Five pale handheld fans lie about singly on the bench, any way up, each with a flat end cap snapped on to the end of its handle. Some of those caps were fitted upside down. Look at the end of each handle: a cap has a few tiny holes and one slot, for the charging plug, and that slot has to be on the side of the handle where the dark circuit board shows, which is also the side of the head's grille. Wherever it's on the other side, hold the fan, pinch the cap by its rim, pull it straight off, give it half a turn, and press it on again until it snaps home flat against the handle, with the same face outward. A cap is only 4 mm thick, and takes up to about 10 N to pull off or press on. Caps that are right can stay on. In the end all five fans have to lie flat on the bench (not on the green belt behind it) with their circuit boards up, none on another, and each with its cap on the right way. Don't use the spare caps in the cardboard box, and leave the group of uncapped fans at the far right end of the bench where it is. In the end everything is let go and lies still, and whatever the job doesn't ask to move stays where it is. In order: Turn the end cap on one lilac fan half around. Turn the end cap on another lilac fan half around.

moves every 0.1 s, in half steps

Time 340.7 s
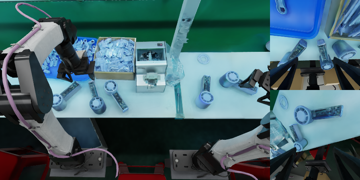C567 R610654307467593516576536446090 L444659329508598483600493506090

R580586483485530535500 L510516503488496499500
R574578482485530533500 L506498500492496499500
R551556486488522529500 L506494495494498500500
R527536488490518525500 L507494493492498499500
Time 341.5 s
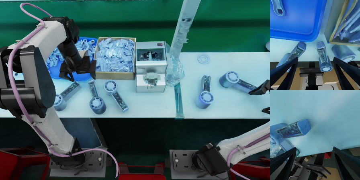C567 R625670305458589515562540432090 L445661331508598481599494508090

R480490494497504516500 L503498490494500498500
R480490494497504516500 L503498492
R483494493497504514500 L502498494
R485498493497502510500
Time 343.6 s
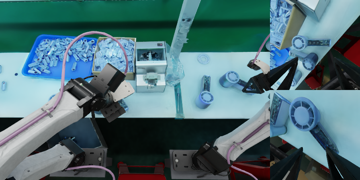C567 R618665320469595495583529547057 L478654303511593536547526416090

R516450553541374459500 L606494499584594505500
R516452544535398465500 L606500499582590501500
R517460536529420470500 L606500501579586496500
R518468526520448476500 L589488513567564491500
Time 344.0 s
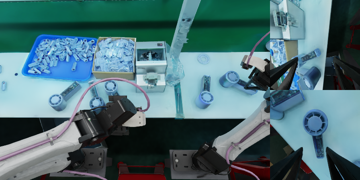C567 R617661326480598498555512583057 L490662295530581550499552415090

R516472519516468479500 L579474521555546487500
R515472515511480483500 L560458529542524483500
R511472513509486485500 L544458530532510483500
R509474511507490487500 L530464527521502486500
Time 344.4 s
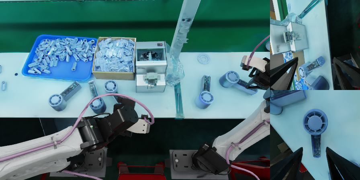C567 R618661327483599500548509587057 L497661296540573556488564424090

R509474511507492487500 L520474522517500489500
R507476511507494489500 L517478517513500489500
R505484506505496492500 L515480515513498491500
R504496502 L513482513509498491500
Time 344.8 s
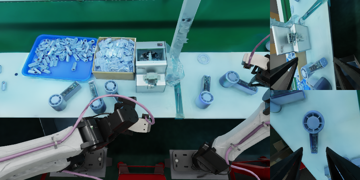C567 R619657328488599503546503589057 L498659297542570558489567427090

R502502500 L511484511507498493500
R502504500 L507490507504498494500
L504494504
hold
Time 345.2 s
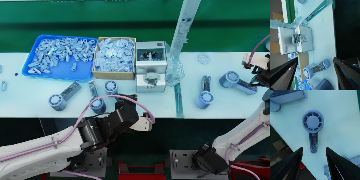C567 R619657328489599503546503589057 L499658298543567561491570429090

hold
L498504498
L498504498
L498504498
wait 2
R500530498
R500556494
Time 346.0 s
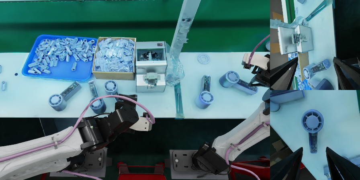C567 R619658328489599503546502589057 L499658298543567561491570429090

R501582492
R502592494
R506584502
R508574505
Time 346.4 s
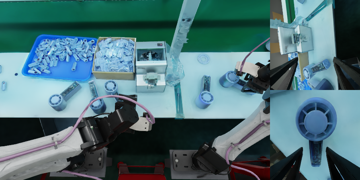C567 R618670327488599502545504589057 L499658298543567561491570429090

R508548505
R506528502
R504518500
R500516496
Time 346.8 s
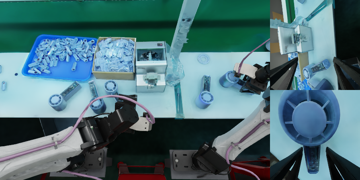C567 R619673328490599504545501589057 L499658298543567561492570429090

R497516494
R497516492
R497514492
R497510494
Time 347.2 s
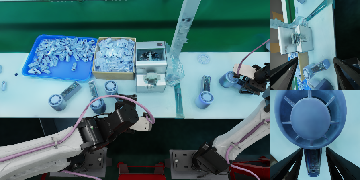C567 R619675328489599503545503589057 L499658298543567561492570429090

R498504496
hold
hold
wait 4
R500500500500500500460 L500500498500500500460
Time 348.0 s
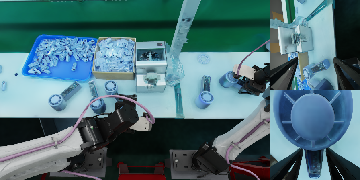C567 R619675327489599502545503589057 L499658298543567561492570429090

R500500500500498500460 L500500498500500500460
R500500500500500500463 L500500500500500500479
R500500500500500500472
R500498500500500500472
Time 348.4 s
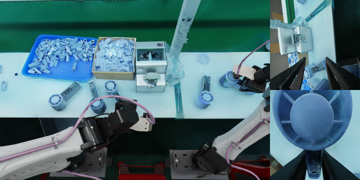C567 R619675327489599502545503589029 L499658298543567560491570429050

R500498500500500500472
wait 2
R500472500
R498446500
R478404498496518502490
R462370499494536500490
R428372494490566497490
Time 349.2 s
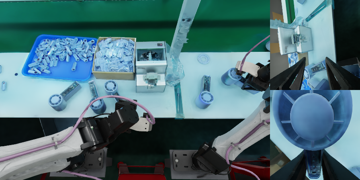C567 R617667326487599500553506584029 L499658298543567560491570429050

R399388490484586497490
R379420486480602498490
R375450478476612502490
R384464476476620500490
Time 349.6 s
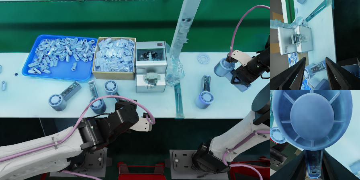C567 R599656325488599495583513554029 L499658298543567560491570429050

R389462479476624496490
R391456483478624494490
R391454485481624492490
R391456483481626492490 L522482506510514497500
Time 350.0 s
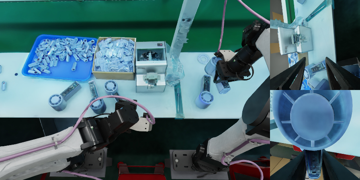C567 R581652321486598489599515502029 L499658298543567560491570429050

R391458481478626494490 L545464512523528494500
R391458481478628494490 L584432523543550486500
R389458481480628496490 L614406531560568479500
R395460481482618497490 L633386539572578474500
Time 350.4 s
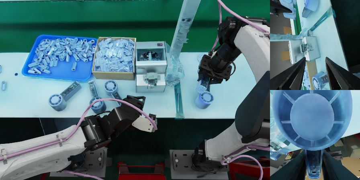C567 R563648318483597486586508449029 L509653301558556559479580444050

R405462482484610497490 L647368538579586470500
R425468486488592497490 L642376534571576470500
R441470489490578497490 L638378533563564469500
R464474493496554498490 L614396527546544472500
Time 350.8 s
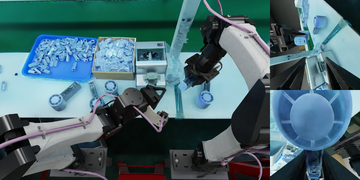C567 R551646316478597485559501419029 L526645307579538548471592474050

R482476495500534496490 L586420523534528477500
R492478497504520496490 L551440514522516482500
R494478498504510496490 L531454509515510485500
R494478498506506499490 L520458506511506487500
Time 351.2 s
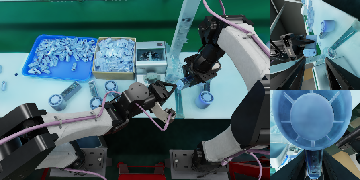C567 R549646316478596486550499413029 L533641308584531544474595483050

R496478498506504499490 L517462507509504489500
R498480498506502499490 L515466507509504491500
R498488500 L515468507509504491500
R500494502 L512472505507504493500
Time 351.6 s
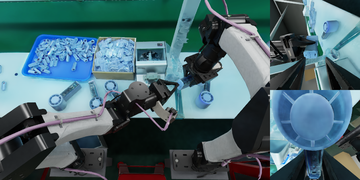C567 R549643315478597488548500412029 L535638309586528544476596486050

L508482505504502494500
R502500504 L502492502
R502500504
R502500504
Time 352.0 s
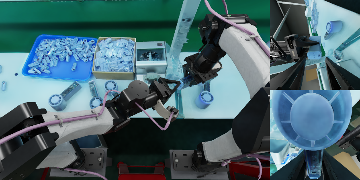C567 R549643315478597488548500413029 L535636309587525543478597488050

R500500504
hold
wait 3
L506500504
L511496509
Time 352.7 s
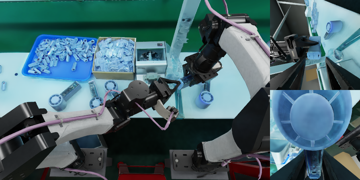C567 R549643315478597488548501413029 L535636309587525543478597488050

L515498511
L517502511
L511508507
L509508507
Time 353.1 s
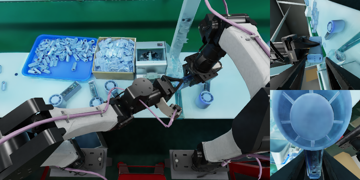C567 R549643315478597488548501413029 L538637311587525543478597488050

L506502504
L504498502
hold
L502496500
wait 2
L502498500498498500495
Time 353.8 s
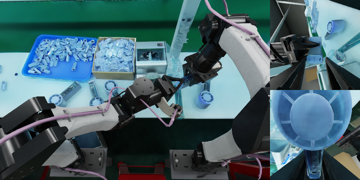C567 R549643316478597489548501413029 L539637312587525543478597488049

L500498500498498500495
L500500500498498500490
L498502500498498500490
L498502498498500500490
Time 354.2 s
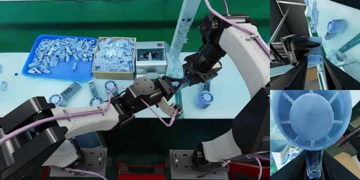C567 R549643316478597489548501413029 L539637312587525543478597487039

L500500500498500500490
L500500500498500500495
L500500498498500500495
L500500500498500500495
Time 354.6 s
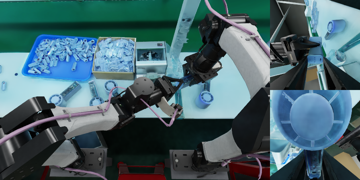C567 R549643316478597489548501413029 L539637312587525543478597487039

L498500500498500500505
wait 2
L492498495
L487496491
L479494488
L471492484
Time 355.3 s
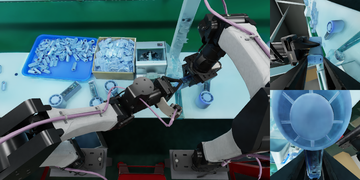C567 R548643315477597488549501413029 L537636311586527543477596486039

R504502502 L469492483
R506502504 L471494486
R506500502 L479502490481494488500
R504500498 L483514493457488480500
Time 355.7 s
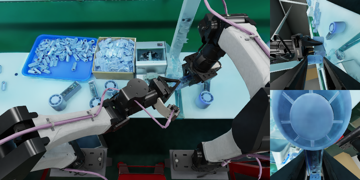C567 R548643316478597489549501413029 L535633309587524544483597482039

L486518495417478459500
L488514497386468442500
L488510497363462429500
L488510497354460422500
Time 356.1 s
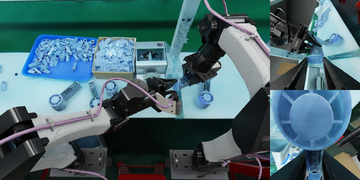C567 R548643316478597489549501413029 L535633309587524544508581441039

L488508499348458417500
L488508499346456417500
L488508499344456417500
L490508499344456415500
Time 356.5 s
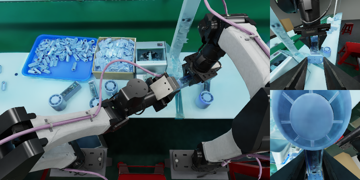C567 R548643316478597489549501413029 L534632309585523547548500412039

L492510501344456415500
L494510501344456415500
L498512504346456415500
L500512504346458415500
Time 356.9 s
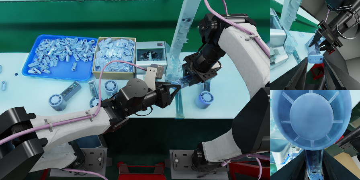C567 R548643316478597489549501413029 L534632310584524549548424456039

L503514506368464427500
L507512509391470439500
L507506507431480460500
L505496506464490475500
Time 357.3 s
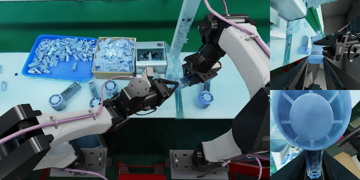C567 R548643316478597489549501413029 L534635311582529549529405508039

L505490506487496485500
L504490504497500492500
L504492504
L504492504506502497500
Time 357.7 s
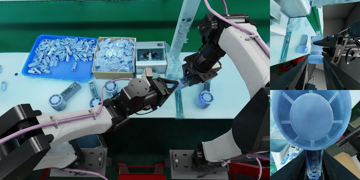C567 R548643316478597489549501413029 L534635311583528549523404517039

L504494504506502499500
L504494502506502499500
L502496502
hold
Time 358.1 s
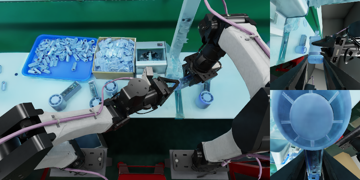C567 R548643316478597489549501413029 L535634312583526549521404515039

hold
hold
hold
R496500498 L500504498
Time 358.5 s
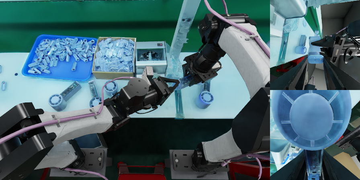C567 R548643316478597489549501413029 L535634312583526549522403514039

R492498495 L500504496
R488498495 L500504496
R487496493 L500504496
R487496491 L500504496
R485494491 L500504496
R481494488 L500504498
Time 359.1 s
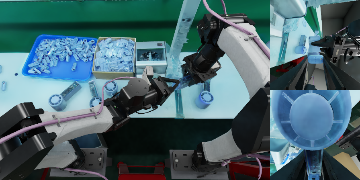C567 R547643315478597488549501413029 L535634312583525549522403513039

R481494486 L498504498
R479492486 L498504498
R477490484
R475492482
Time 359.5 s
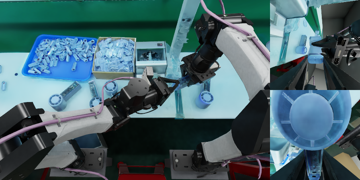C567 R546643315479597489549500413029 L535635312583526549522404514039

R475492482
R481494482
R481494484
R481494484
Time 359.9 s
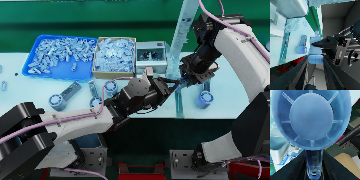C567 R546643315480597489549500413029 L535635312583526549523404514039

R481494484
R483494485
R483494485
R485494487
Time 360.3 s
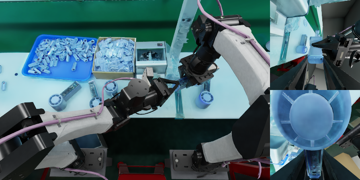C567 R545642314480597489549500413029 L535635311583527548523404514039

R489494493 L500496504
R489496493 L500498504
R489496493 L500498504
R489496493
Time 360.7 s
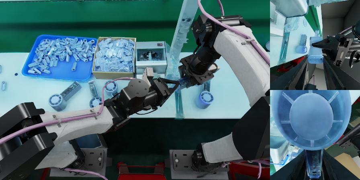C567 R545642314481598490548500412029 L535635311584526548523403513039

R489498493
R488498495
R490498495
R490498495
R490498495
R490498495
R490498495
R490498495
R498500500 L500498502500498500532
R508502505 L500498502500498500532
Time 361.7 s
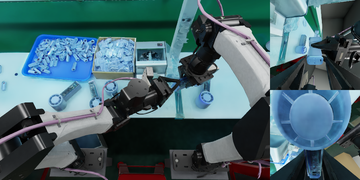C567 R543642313478597488548501412029 L535634311583525549521403514060

R525508514 L500502500500500502518
R555516533502500494490
R557516535505500490490 L475496486
R552516532505500486490 L452488470
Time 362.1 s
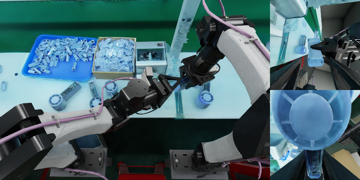C567 R544642312473595486548501412029 L533633311583524550520403513069

R540514529505498486490 L439494461
R536512529505498486490 L441510461497502508500
R536512529505498486490 L462530477495502512500
R536512529505500486490 L479542486493502515500
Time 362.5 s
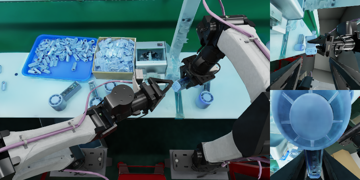C567 R545642313473595486549501413029 L526628306584521550518402511069

R534512527505500486490 L489540493493502513500
R528508520505500488490 L491534493495502512500
R541508517511480491490 L492530495495502510500
R553510514512462495490 L492528495495502510500
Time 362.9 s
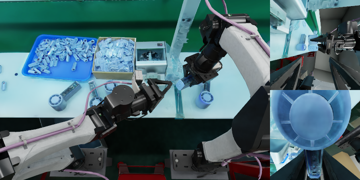C567 R550643315477597488552501415029 L526630306583524550520403513069

R583516515516432497490 L492524495497502508500
R603522515520406500490 L496518496498502506500
R613524515522388500490 L498508496
R615524516524376500490
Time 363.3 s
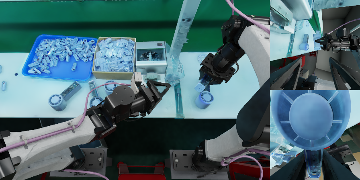C567 R568647318482598488580508440029 L525633306583527549523404515069

R613524517526370500490
R613522519528368500490 L502496500
R615522522528366500490 L502496500
R612522523530366500490 L502496500
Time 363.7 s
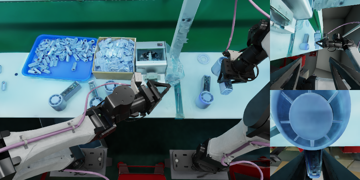C567 R588651320487599491599513495029 L525633305583528549524404515069

R612522525530366500490 L502496500
R610522525528366500490 L502496500
R610522527528366502490 L502496500
R606522527528366502490 L502496500
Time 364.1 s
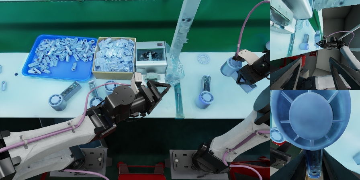C567 R606654323490599495588511547029 L525633305583528549524404515069

R589550521526380504490 L502496500
R567576518524396506490 L502496500
R527592514517428507490 L502496502
R503594518513454507490 L500496502
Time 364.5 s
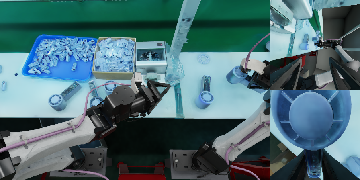C567 R621666325492600499552505585029 L525633305583528549524404515069

R487574517511474507490 L500496502
R483558515509488507490 L502496500
R483536513507494507490 L502496500
R481522510505496508490 L502496502
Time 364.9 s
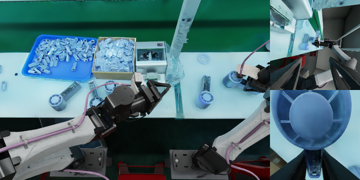C567 R622673326493600501546502589029 L525633305583528549524404514069

R479514506505498510490 L500496502
R478514504503500510490
R476512504503500512490
R474512502501500512490
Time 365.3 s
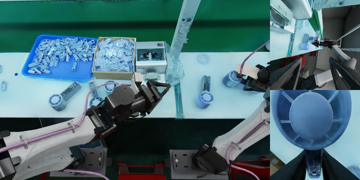C567 R622673327492600502545501589029 L525633305583527549523404514069

R476512500501500510490
R482508497499500508490
R490504499
R496500502
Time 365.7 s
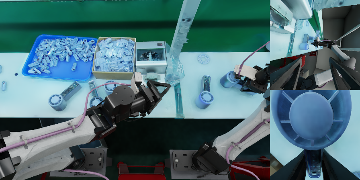C567 R620675327489599503545503589029 L525633305583527549523404514069

hold
hold
hold
R500498500500500500532
R500498500500500500532
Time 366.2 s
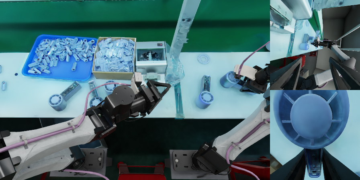C567 R620675327488599503545503589046 L525633305583527549523404514069

R500498500500500500527
hold
hold
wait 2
R502472500
